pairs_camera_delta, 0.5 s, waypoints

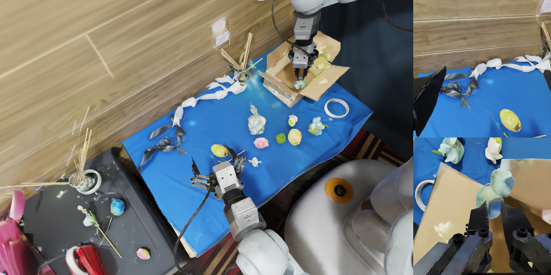R 339 -209 883, 22 62 76, -91 -16 39, 13. L 4 36 673, -36 -66 65, 92 -37 13, 92. Camera 897, -6 -44 -90

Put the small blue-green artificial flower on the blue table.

R: position x=-44 y=+189 z=-13 rotation rx=+0.2 ry=-0.3 rz=-0.5 grip=-13
